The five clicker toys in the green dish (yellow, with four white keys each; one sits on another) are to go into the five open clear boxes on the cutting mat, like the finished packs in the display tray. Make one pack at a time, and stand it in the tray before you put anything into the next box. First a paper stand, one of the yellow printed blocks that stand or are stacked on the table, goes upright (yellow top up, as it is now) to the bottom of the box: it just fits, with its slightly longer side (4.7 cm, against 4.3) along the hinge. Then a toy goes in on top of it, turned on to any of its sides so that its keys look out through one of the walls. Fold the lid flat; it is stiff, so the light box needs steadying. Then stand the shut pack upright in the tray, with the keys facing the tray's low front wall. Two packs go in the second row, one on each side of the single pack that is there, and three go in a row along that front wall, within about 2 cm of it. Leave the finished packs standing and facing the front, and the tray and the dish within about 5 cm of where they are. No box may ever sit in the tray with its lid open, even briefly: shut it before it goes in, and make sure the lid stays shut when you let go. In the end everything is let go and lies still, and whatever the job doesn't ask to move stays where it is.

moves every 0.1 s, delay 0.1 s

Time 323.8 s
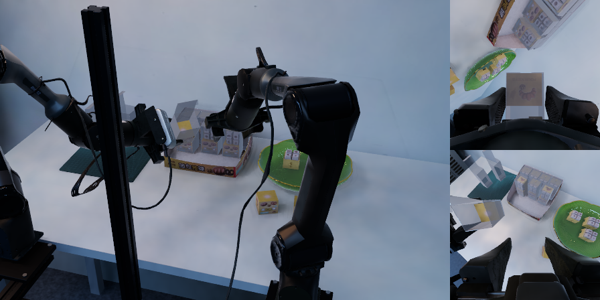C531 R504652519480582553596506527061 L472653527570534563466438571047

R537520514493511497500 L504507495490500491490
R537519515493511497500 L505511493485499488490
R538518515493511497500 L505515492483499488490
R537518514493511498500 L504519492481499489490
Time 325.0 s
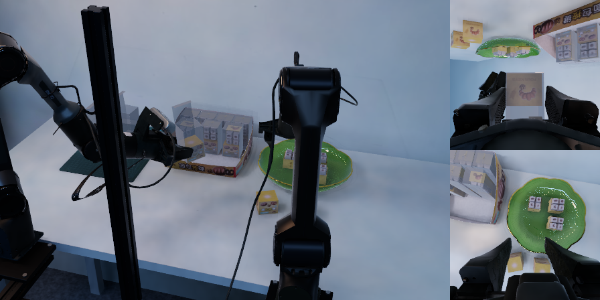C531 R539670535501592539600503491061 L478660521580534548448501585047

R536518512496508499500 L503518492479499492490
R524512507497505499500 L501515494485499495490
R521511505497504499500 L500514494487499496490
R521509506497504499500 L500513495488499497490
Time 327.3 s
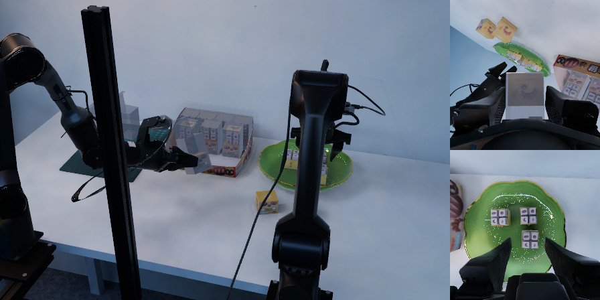C531 R560681545507594532597501476061 L481666517585537537449547572047

R502500497 L498505499
R502500497 L498505499
R502500497 L498505499
R502500497 L498505499
R502500497 L498505499
R502500498 L498505499
R501500498 L498504499
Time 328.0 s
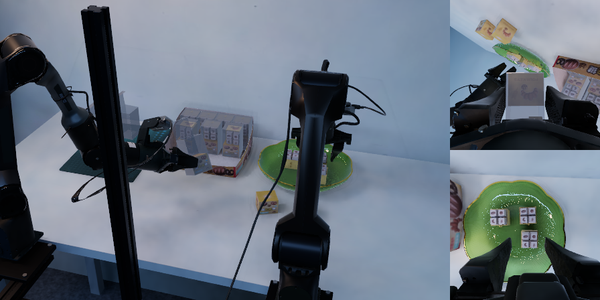C531 R561681544507594532597500476061 L481667517585538537448547572047

L498503499
L499502500
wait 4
R501511503500501500500
R503521506500501499500
R504529509
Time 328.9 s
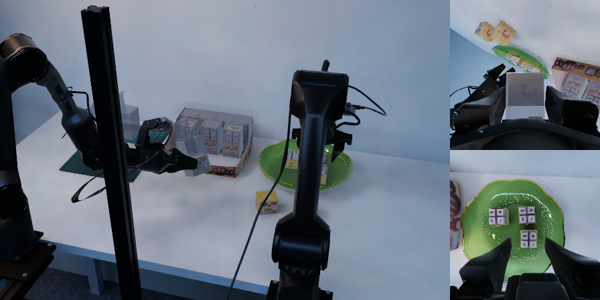C531 R561682544508595531597500477061 L480668517585538537448546572047

R504532510
R502524509
R501516508
R501510507
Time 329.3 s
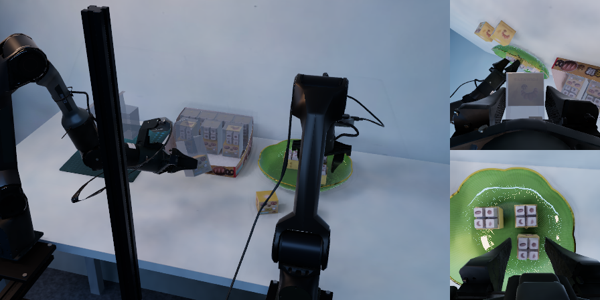C531 R562691546508595530597499477061 L480668517585538537448546572047

R501507507
R501504506
R500501506
R500500506502502499493
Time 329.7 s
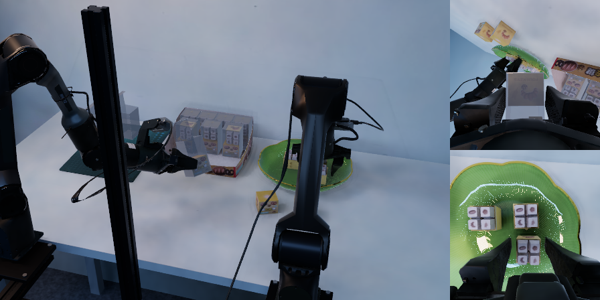C531 R562694546508595530597499477061 L480668517585538537448546572047

R500500506502502499493
R500500506502501500486
R499500506502501500486
R498500506502501500486
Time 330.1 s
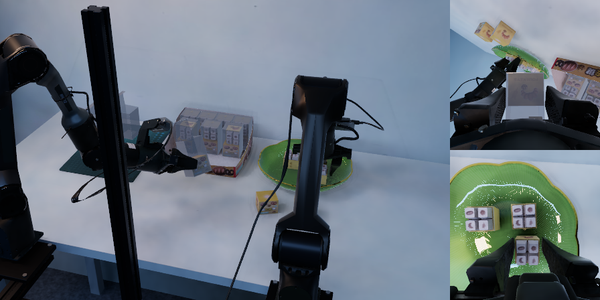C531 R563694546510595529597498476047 L480668517585538537448546572047

R498500506502501501486
R498500506502501501486
R498500506502500500493
R498500506502501501493
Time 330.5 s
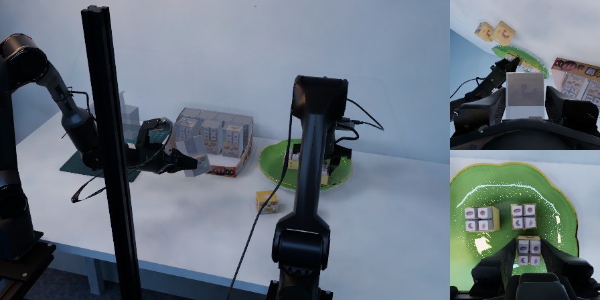C531 R563694546510595529597498476042 L480668517585538537448546572047

R498487506502501501493
R498474505
R494463502502500500490
R490456500504499500490
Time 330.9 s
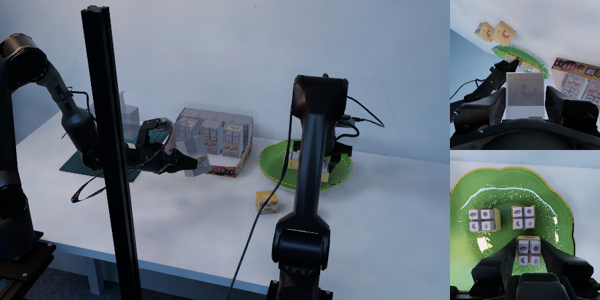C531 R563690546510595529597497476042 L480668517585538537448546572047

R480460496506497499490
R472467492508495499490
R465475487510493499490
R464480486511493498490
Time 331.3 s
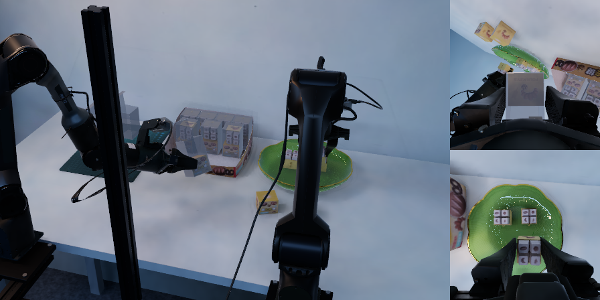C531 R558678544510593535598497479042 L480668517585538537448546572047

R465480487513492498490
R464478488514492499490
R464478488515492500490
R463478488516492500490
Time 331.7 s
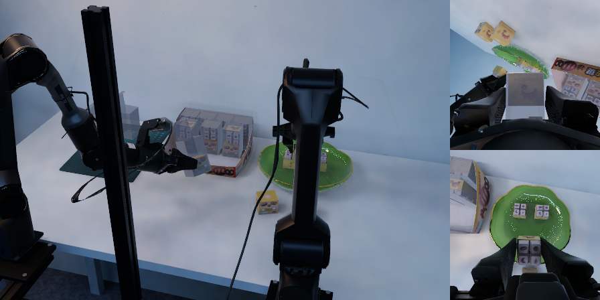C531 R547671538508588547599497489042 L480668517585538537448546572047

R463478488516491501490
R463478488517490501490
R462478488517490502490
R462478487517490503490
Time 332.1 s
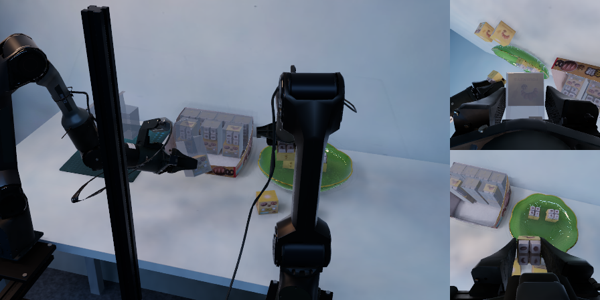C531 R535665532503580560600497499042 L480668517585538537448546572047

R462478487517489504490
R461479487517489505490
R461479486517488505490
R460479486517488506490
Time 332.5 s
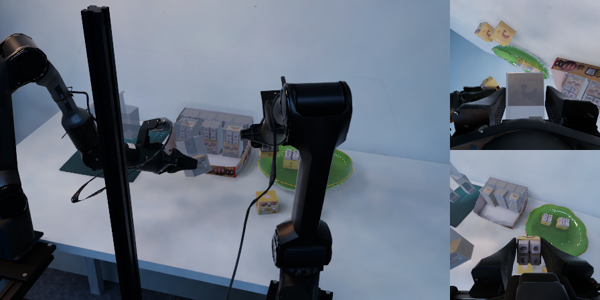C531 R524659527492568573599499512042 L480668517585538537448546572047

R460479485517488507490
R460479485517487508490
R460479485516487509490
R459479484516487510490
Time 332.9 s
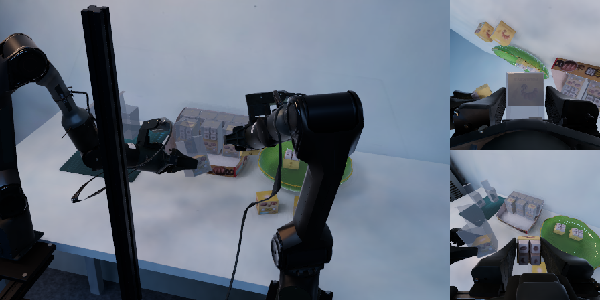C531 R511654522478555581597501525042 L480668517585538537448546572047

R459479483515486510490
R461479483514486510490
R473484489510491508490
R474485490508491508490
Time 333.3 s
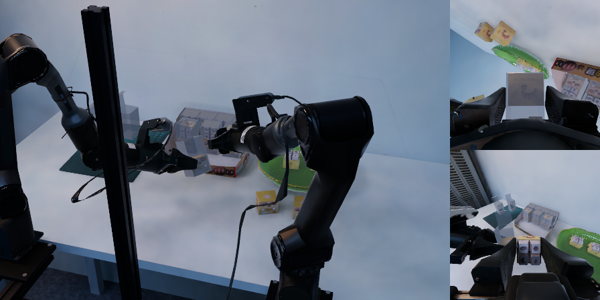C531 R499649516462541583592504540042 L480668517585538537448546572047

R476487491507492508490
R476487491507492508490
R480489492506493507490
R483494498505495505490
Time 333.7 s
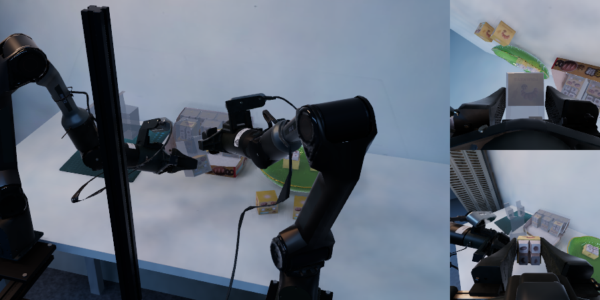C531 R493646514453532582588506548042 L480668517585538537448546572047

R486498502503497504490
R487501504502498504490
R490502505502499503490
R490500505502499503490
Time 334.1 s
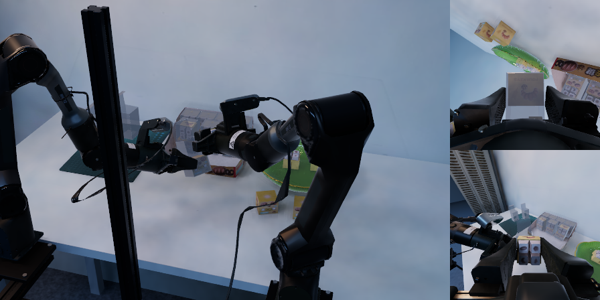C531 R488646514449529581585506552042 L480668517585538537448546572046

R490499506502499503490
R490499506502499503490
R493497505502499503490
R495494505503500503490
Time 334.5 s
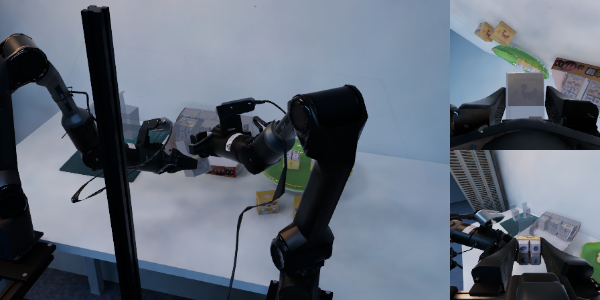C531 R486648514448529580585507553042 L480668517585538537448546572046

R496493504503500503490
R497493504502500503490
R497493503502500503490
R497493503502500503490
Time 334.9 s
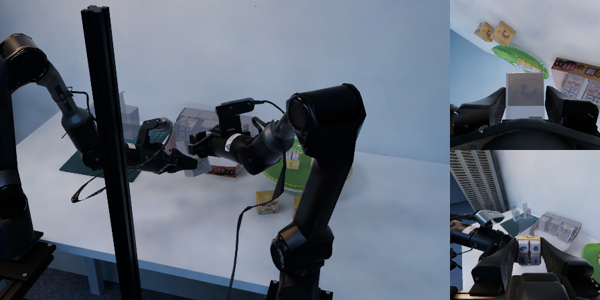C531 R486648515447528580585507553042 L480668517585538537448546572046

R497494503502500503490
R497494503502500503490
R497494503501500503490
R497494503
R497494503501500503490
R496495502
R496495502
R497495502
R498495503
R497495503
R497495502
R497495502
R497495503
R497495503
R497495502
R497495502
R497495503
R498495503
R498495503
R496493504
R495490505
R495490506
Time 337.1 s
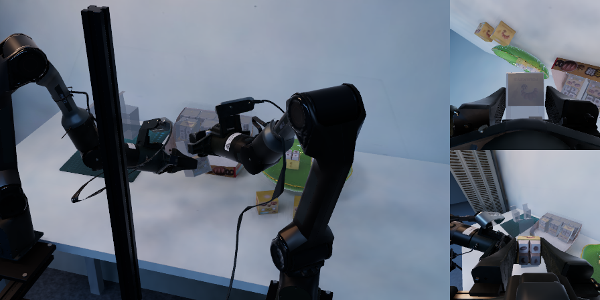C531 R486647515447527580584507553042 L480668517585538537448546572046

R495489506
R494489505
R494489505
R494488505
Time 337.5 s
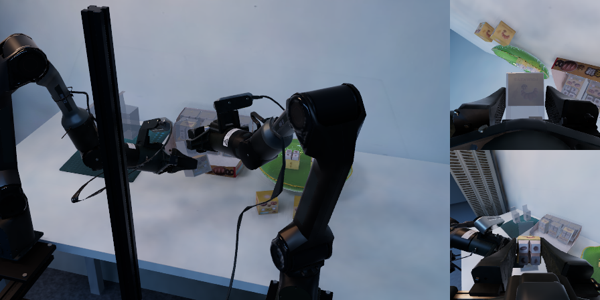C531 R485646516447528580585506553042 L480668517585538537448546572046

R495487505
R495488505
R495487505
R494486505
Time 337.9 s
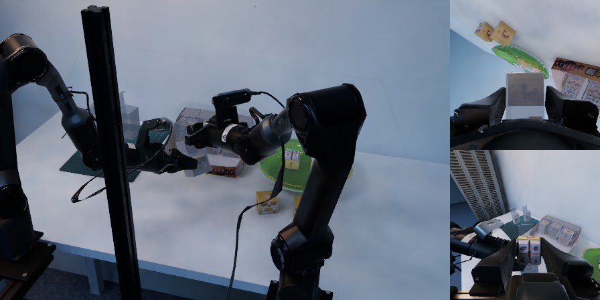C531 R484644518448528581585507553042 L480668517585538537448546572046

R494487504
R494486504
R494486504
R494487504
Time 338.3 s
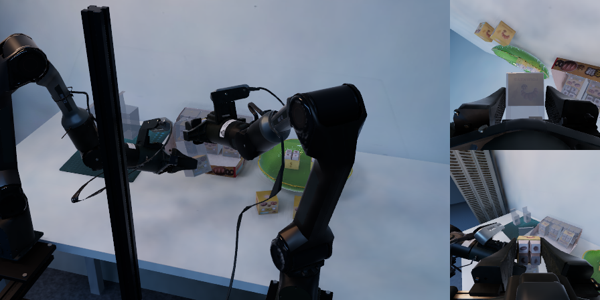C531 R483642519448528580585507553042 L480668517585538537448546572046

R494487504
R494486505
R494486504
R493488505501499502490
